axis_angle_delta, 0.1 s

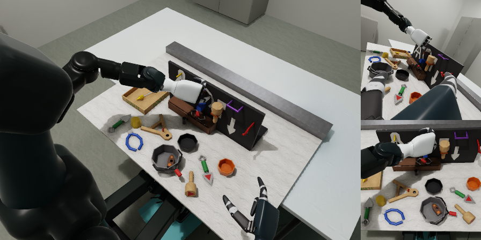R 382 -349 257, 48 88 -5, 83 -43 36, 95, tips -2 28 199, 4 137 199, -12 80 139, -35 88 135, -57 99 133. L 635 12 219, 87 2 -50, 2 -100 0, 71, tips -18 61 173, -8 180 172, 5 111 123, 28 117 119, 51 127 115. Camera 28 -422 942, 47 43 -77, 67 -74 0

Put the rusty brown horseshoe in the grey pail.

right rotation: 0.66 -0.73 -0.18 0.1
left position: 0.6 0.0 -1.6; rotation: 0.02 0.97 0.23 0.5; gripper: 7.8; thumb: 0.0 0.0 0.0; index: 0.0 -0.1 0.0
